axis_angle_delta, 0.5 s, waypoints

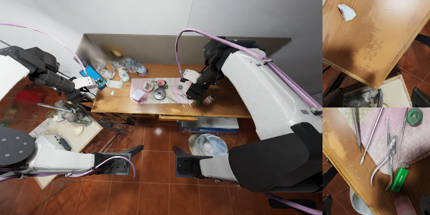R 365 -201 161, 8 11 -99, 86 -52 1, 81. L 334 352 142, 6 -12 -99, -85 -53 1, 62. Camera 136 -45 579, 31 1 -95, 3 -100 0

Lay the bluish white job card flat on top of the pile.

right position: -0.3 0.1 -0.5; rotation: 0.38 0.82 0.43 1.2; gripper: 8.2
left position: 0.0 0.0 0.0; rotation: 0.42 -0.90 0.12 0.2; gripper: 6.2
